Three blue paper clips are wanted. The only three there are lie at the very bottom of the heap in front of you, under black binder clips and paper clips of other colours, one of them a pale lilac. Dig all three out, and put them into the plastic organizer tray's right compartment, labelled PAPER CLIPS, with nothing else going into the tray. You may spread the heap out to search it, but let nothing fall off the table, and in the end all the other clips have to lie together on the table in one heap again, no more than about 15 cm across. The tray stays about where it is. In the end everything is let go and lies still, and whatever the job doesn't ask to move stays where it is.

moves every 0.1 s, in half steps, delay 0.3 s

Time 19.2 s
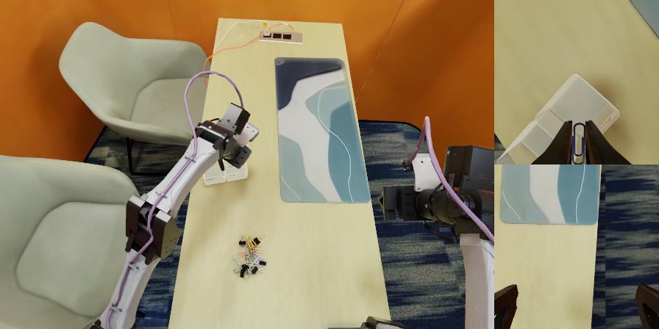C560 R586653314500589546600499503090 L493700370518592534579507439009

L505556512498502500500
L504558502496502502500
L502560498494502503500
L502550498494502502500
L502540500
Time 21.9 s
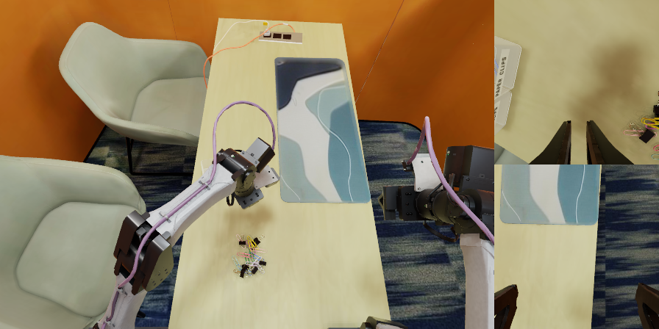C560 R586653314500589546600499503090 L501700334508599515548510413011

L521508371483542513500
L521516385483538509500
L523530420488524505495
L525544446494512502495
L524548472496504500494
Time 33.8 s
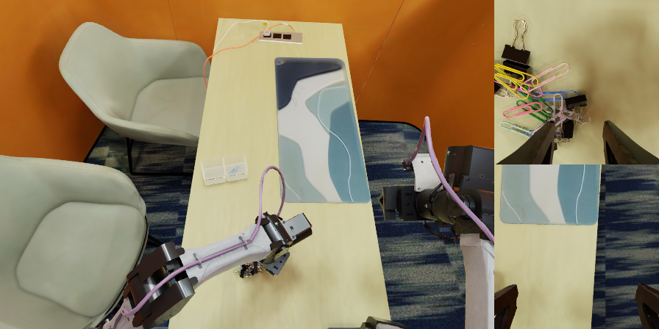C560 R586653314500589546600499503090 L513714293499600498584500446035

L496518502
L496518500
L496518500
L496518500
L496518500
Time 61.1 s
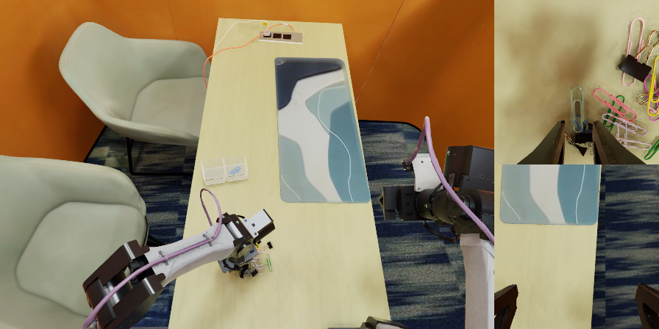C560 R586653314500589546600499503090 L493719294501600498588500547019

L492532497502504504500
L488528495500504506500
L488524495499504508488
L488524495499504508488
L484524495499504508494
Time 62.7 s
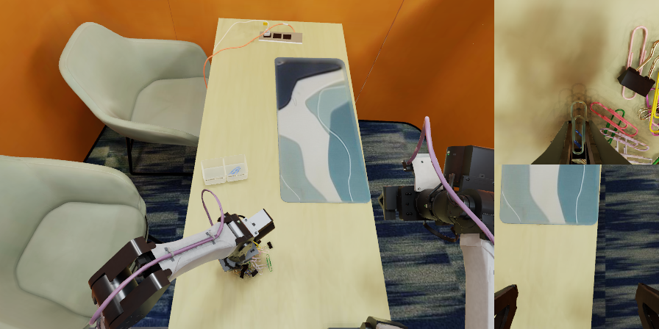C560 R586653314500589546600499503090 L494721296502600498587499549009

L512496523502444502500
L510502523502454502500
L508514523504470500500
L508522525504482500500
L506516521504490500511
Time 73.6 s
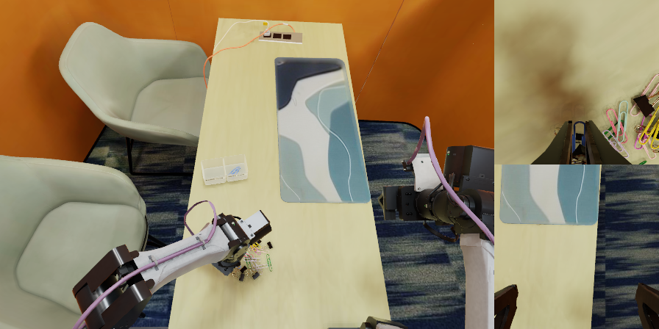C560 R586653314500589546600499503090 L488714295493600507561498579009

L509486533541520535500
L513486533541522535500
L513486533541522535500
L511484535541522535500
L511482535541522535500
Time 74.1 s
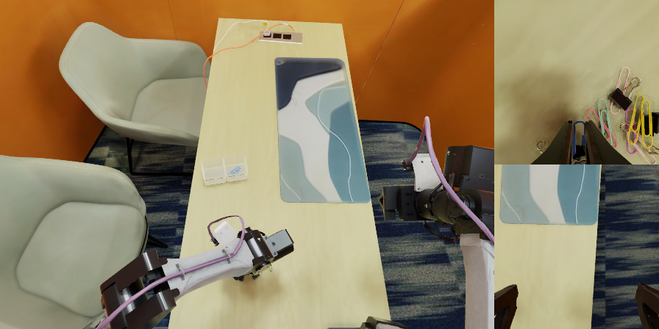C560 R586653314500589546600499503090 L493715298477593530573496568009

L513480533541524535500
L515478531543524538500
L510478527532518527500
L504480522523510518500
L499480518513506509500
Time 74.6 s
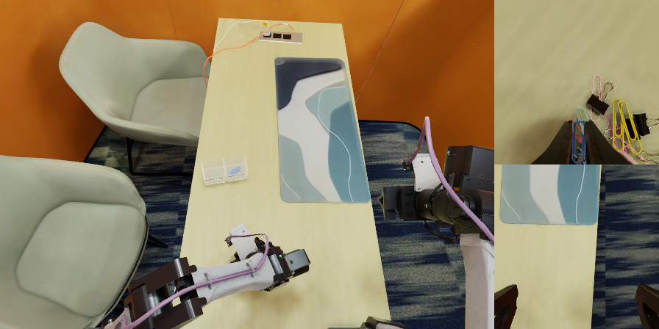C560 R586653314500589546600499503090 L496715301466578553583498556009

L497482516509504507500
L499486512507502507500
L499488510506502504500
L499488510506502504500
L499490510506502504500
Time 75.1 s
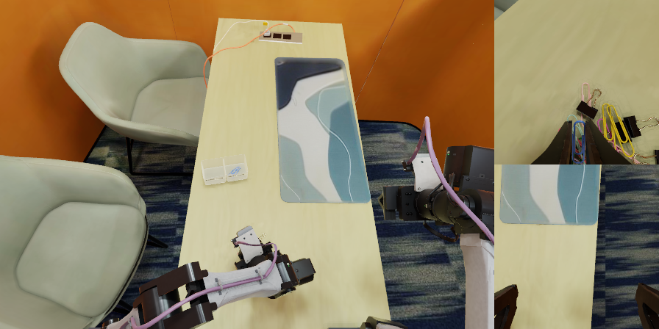C560 R586653314500589546600499503090 L498714303464570562586500551009

L499490510506502504500
L499490510506502504500
L499492508504502504500
L499492508
L499492508
L499492508
L499492508
L499492508
L500494506
L498498506
hold
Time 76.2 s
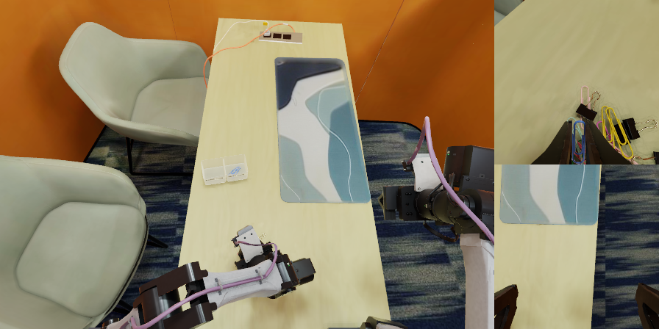C560 R586653314500589546600499503090 L498713303464568563587500550009

hold
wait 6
L502480500494506500500
L502460500488514501500
L501442512482522501500
L502424524476530498500
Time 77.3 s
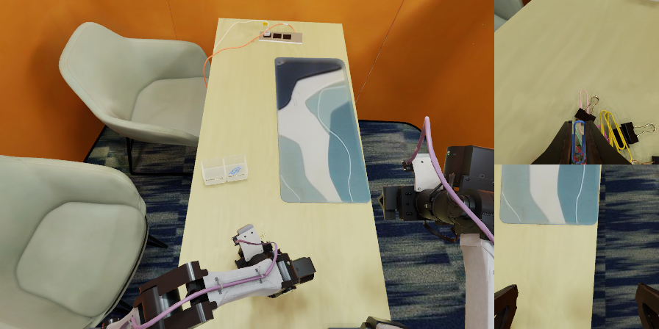C560 R586653314500589546600499503090 L497712304463567564587501549009

L502424554470538496500
L504438579464546495500
L507452607460558495500
L516456626458570493500
L527454637463582487500
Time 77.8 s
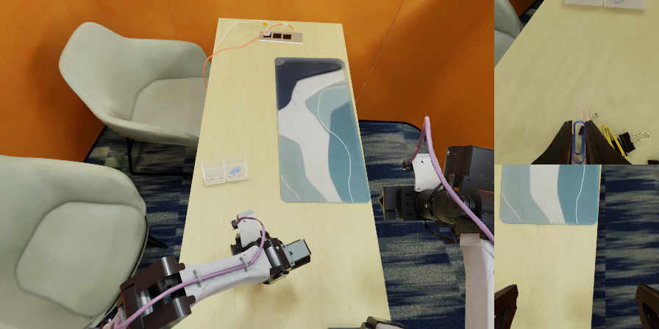C560 R586653314500589546600499503090 L495703311467573560592511537009

L537450641467590483500
L541462642471594482500
L545480642475598482500
L544504630477594484500
L539512614481592484500
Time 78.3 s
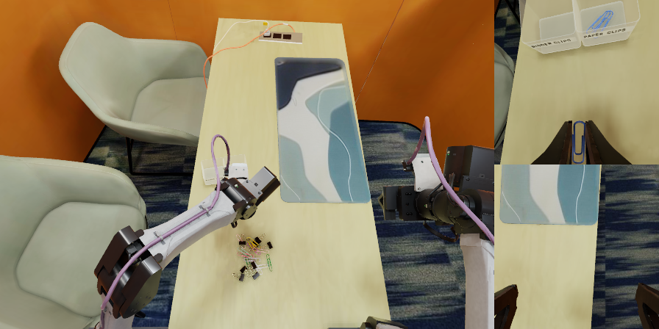C560 R586653314500589546600499503090 L489696338484586548599517502009

L539514587487576483500
L539514567491560483500
L539514543495542486500
L538514531497530486500
L533508513497520488500
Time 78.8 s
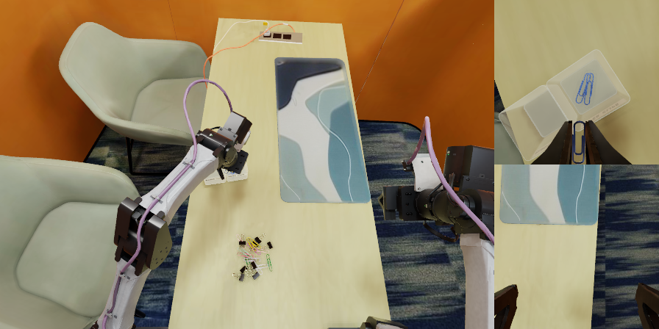C560 R586653314500589546600499503090 L488698366508592538591509459009

L530496506499512488500
L528488506503508486500
L528484506503506486500
L527486508505506486500
L527486508505506486500
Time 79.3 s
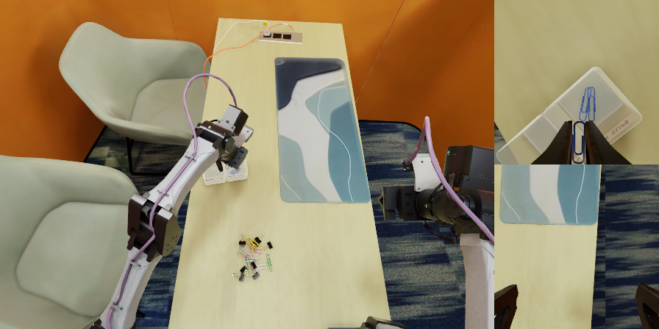C560 R586653314500589546600499503090 L489702371512594533585508448009

L527486508505506484500
L527486508505506484500
L527486508505504484500
L527484510505504484500
L527484510505504484500
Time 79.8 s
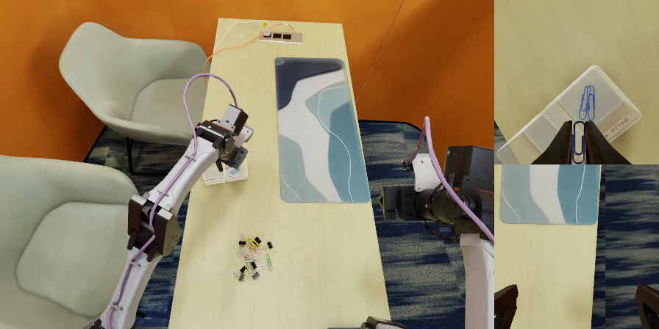C560 R586653314500589546600499503090 L489702371512594532584508447009

L527484510507504485500
L527484510507504485500
L531484511510506481500
L537478513512508475500
L543492516510508475500
L549494520508506479500
L549510520506506480500
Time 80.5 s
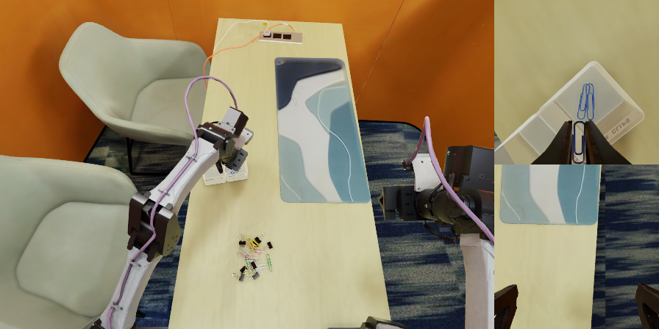C560 R586653314500589546600499503090 L489705370512595530584507446009

L545528520503504484500
L539536511499504486500
L537534509499504488500
L539518511501504486500
L539504511503504484500
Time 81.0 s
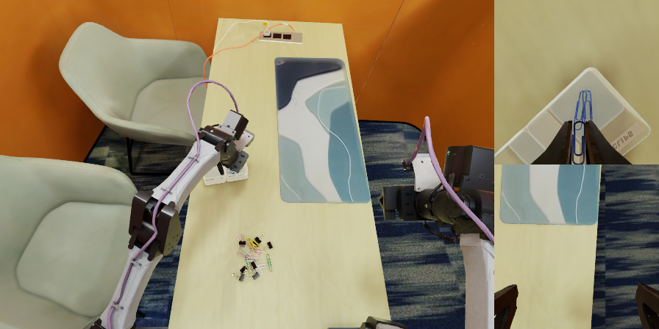C560 R586653314500589546600499503090 L490710371514595529584505446009

L537492511505504484509
L537488509505504484509
L537488509505504484507
L537488509505504484500
L535488509505504484500
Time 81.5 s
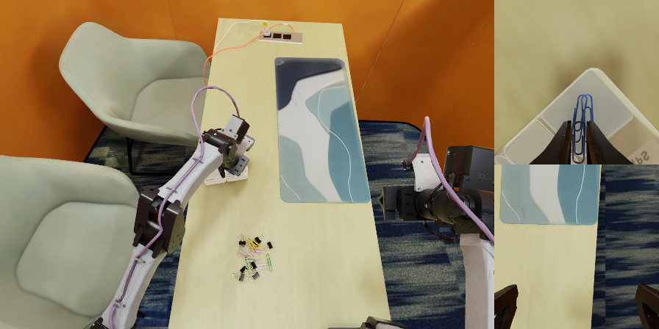C560 R586653314500589546600499503090 L490716371512596527584504445013

L536490507505504484500
L533450511511504483500
L531412515518502481500
L526392504518502481500
L524370496520502482500
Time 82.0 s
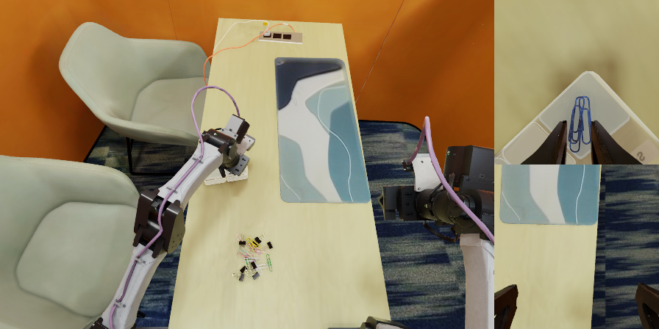C560 R586653314500589546600499503090 L491716371514595527584503445017

L522358474515496483500
L520366451509492485500
L521390409499486488500
L522414377491482491500
L520442351487478491506
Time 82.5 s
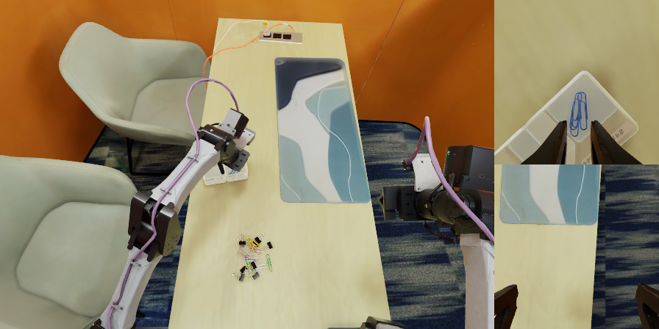C560 R586653314500589546600499503090 L492704370517594531584503446017

L523458345487474491506
L515480343485470493506
L512492349487466493500
L506502348484464497500
L505504346484464499500
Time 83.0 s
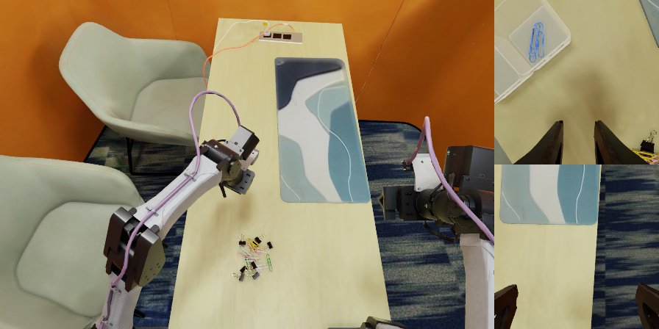C560 R586653314500589546600499503090 L494696342513597521588498453023

L508502350486462499505
L506504348486462501505
L506504348486462501506
L505504346486462503500
L507512362486462501500
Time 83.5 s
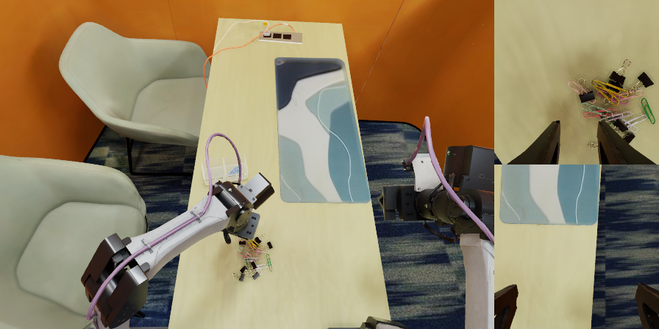C560 R586653314500589546600499503090 L496701309504600508595498468028

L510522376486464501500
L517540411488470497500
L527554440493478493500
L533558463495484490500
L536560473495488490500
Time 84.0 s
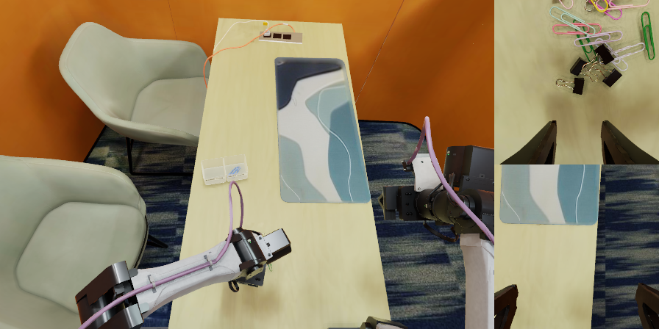C560 R586653314500589546600499503090 L498707281497600500598503482032

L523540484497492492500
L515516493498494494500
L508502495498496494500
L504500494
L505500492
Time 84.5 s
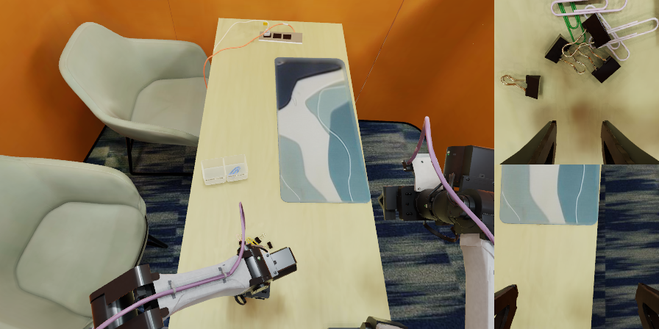C560 R586653314500589546600499503090 L501716276498600498599502490032

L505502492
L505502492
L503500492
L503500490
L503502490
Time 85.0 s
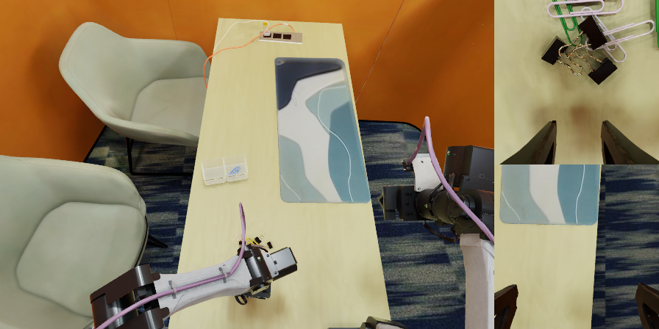C560 R586653314500589546600499503090 L502716276499600498599501490032

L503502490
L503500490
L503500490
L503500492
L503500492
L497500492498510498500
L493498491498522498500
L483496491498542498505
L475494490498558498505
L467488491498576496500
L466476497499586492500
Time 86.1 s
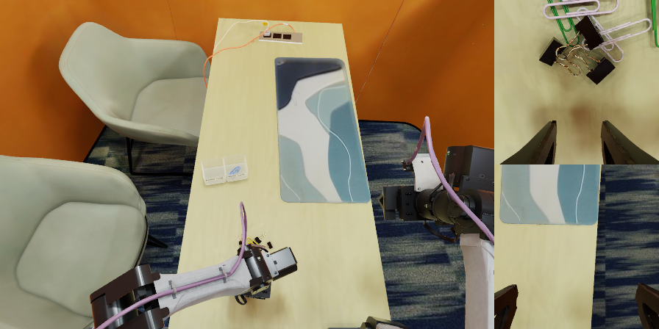C560 R586653314500589546600499503090 L502716276498600498599501485033

L468470501499594490500
L468472501499598490500
L466476497499602492500
L462478495498604494500
L462478495498604494500
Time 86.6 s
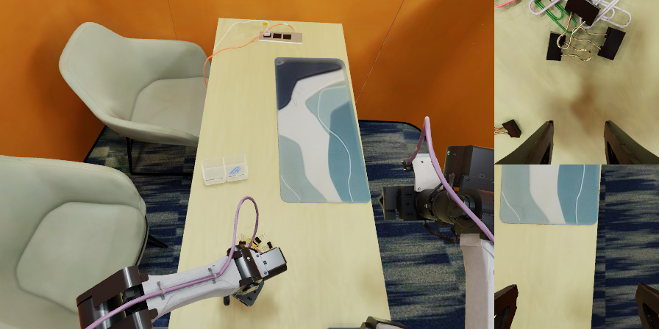C560 R586653314500589546600499503090 L495716276496600497582502443037

L462478495498604494500
L460480495498604494500
L460484495498604494500
L462488495498598496500
L466492495498592496500
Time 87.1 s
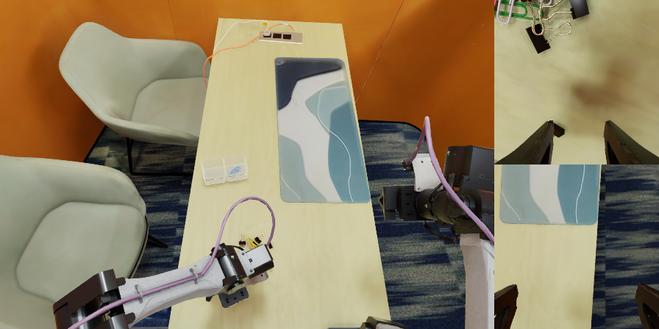C560 R586653314500589546600499503090 L488713276495600498535500406037

L466498497498574496500
L462506499498560494500
L464514503499538492500
L472518504501524490500
L490510503501514490500
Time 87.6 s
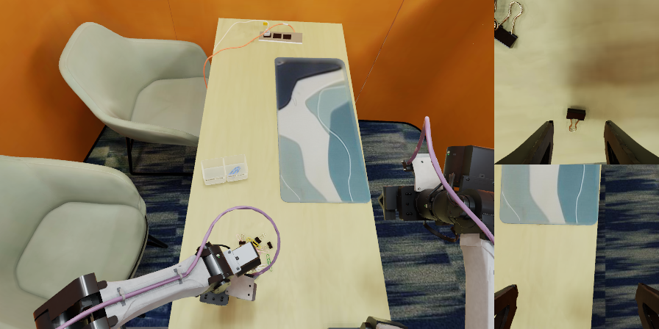C560 R586653314500589546600499503090 L480713276494600499483498402037

L502502502503508488500
L510494501503504488500
L508494499503502488500
L506494497501502490500
L504494496501502490500
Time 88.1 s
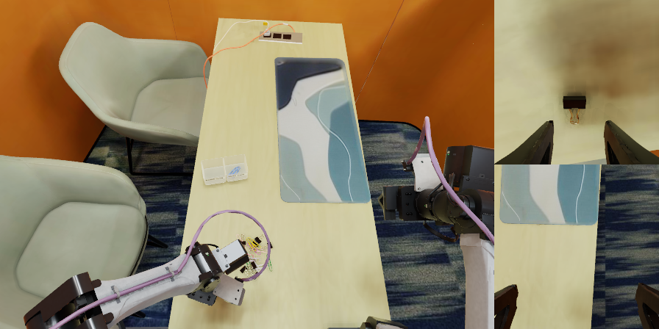C560 R586653314500589546600499503090 L475716277493600499470497405037

L504494496501500492500
L504494496501500492500
L504494496501500492500
L504494496501500492500
L504494496501500492500
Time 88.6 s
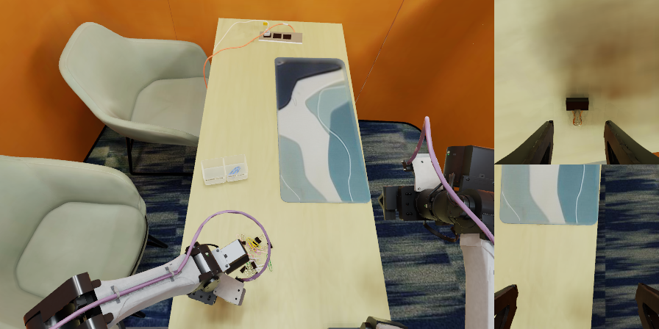C560 R586653314500589546600499503090 L475717278493600500469498405037

L504494494501500490500
L504494494501500490500
L508502497501500486500
L514510497502500480500
L511526493497500484500
L509538487495498490500
L511534487495498490500
L509532487495498492500
L509524487495500492500
L509520487495500492500
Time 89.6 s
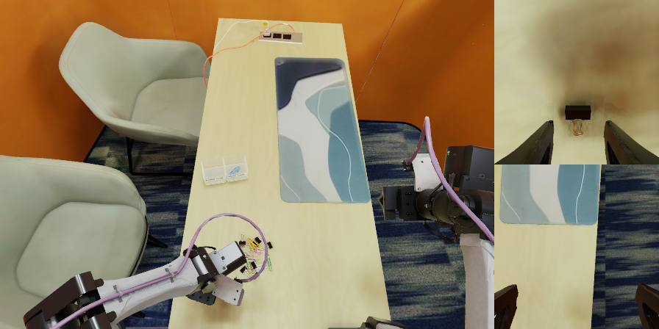C560 R586653314500589546600499503090 L475721278495600501470499405037

L507514487495500492470
L505510484495500494470
L503510484493500493485
L505510486495498494489
L505510486495498494489
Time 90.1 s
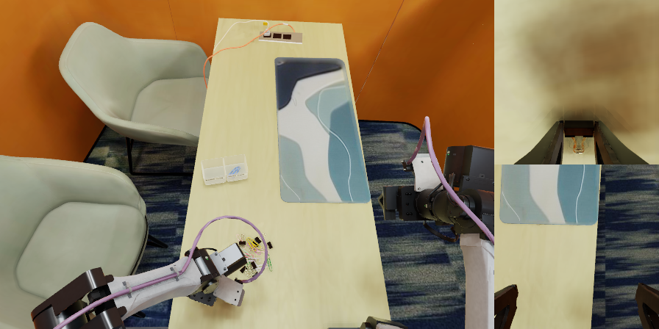C560 R586653314500589546600499503090 L475724278496600501470499405020

L505510486495498494489
L508486495496500496490
L512462503498500496490
L521438510
L529420516
L538428527
L539442533
L551466544
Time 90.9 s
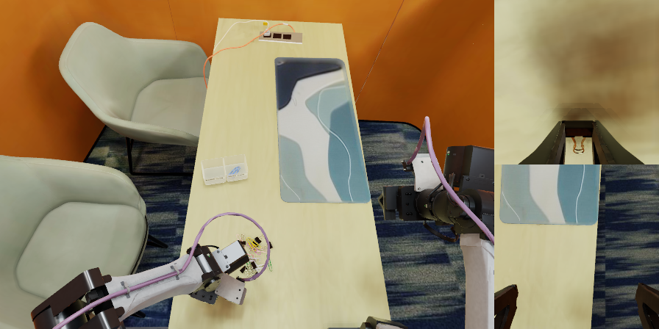C560 R586653314500589546600499503090 L477720279496600501470499405018

L558486549494502503490
L556500547
L551504542
L534510529
L524514520
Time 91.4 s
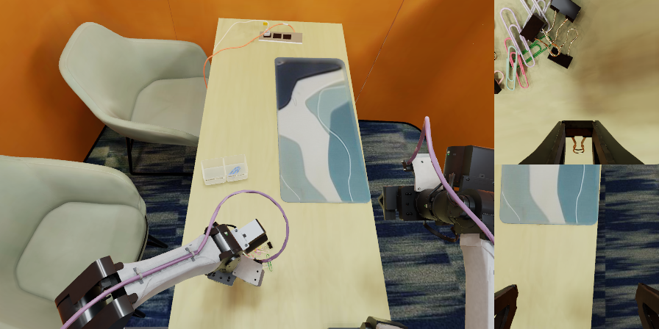C560 R586653314500589546600499503090 L489712289497600502470500405018

L513508509
L510498505
L510490505500500494490
L510488505500500494490
L510488505500500494490
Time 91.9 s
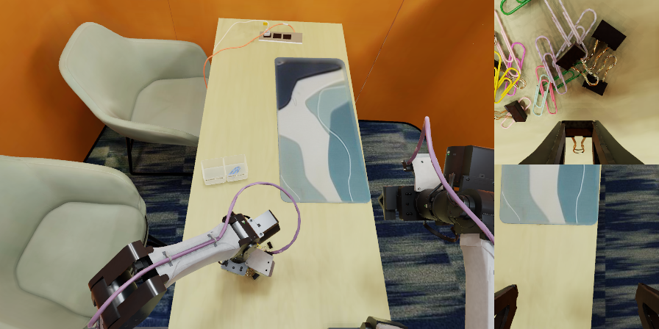C560 R586653314500589546600499503090 L494717294494600500470498405018

L510488505500500494490
L510488505501500492490
L510488505500500494490
L510488505500500494490
L512488503500500494490
L510490503500500494490
L508490501
L508490501
L508490501
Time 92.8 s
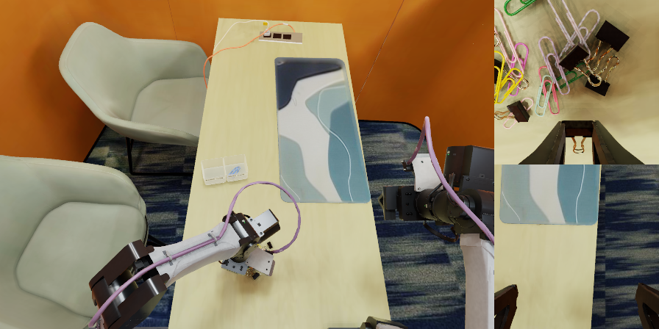C560 R586653314500589546600499503090 L494716295494600500470498405018

L508490501
L508490501
L508490501
L508490501
L506492500
L504492502
L504492502
L502492502
L502492502
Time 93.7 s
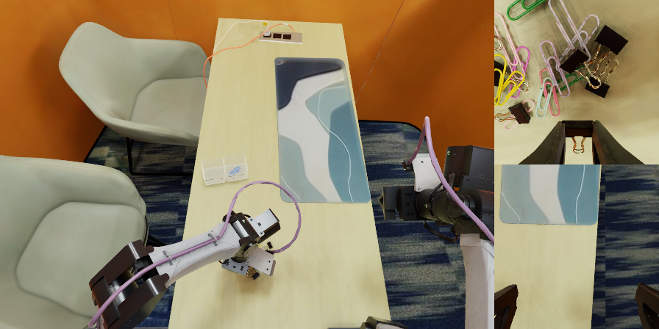C560 R586653314500589546600499503090 L495716294496600499470498405018

L502494502
L502494502
L502492502
L502492502
L502494502
L500494502
L500494502
L494518498500500500490
L489542493498502504490
L485552491
L481556488495502508490
L483550489495500508490
L485542491495500508490
L485534491496500506514
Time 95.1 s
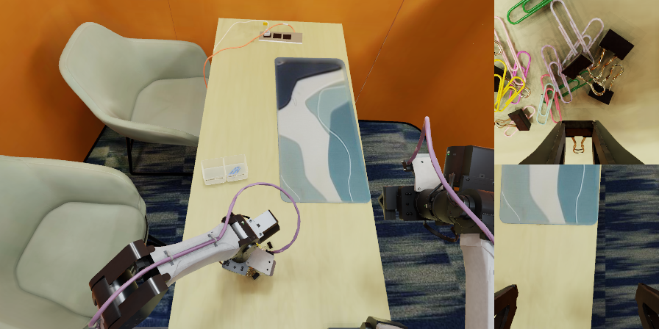C560 R586653314500589546600499503090 L495719295497600500469499405018

L483528491496500506512
L483528489495500508509
L481524488495500508500
L483524489495500508500
L483524489495500508500
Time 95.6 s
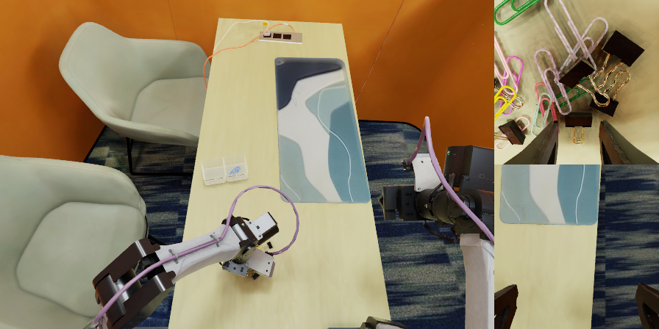C560 R586653314500589546600499503090 L495722295497600500469499405030

L494490496498500504500
L506458502500500502500
L520432504500498502500
L532414505500496502500
L554428498498490504506
L571450492493482509506
L583488487491478513509
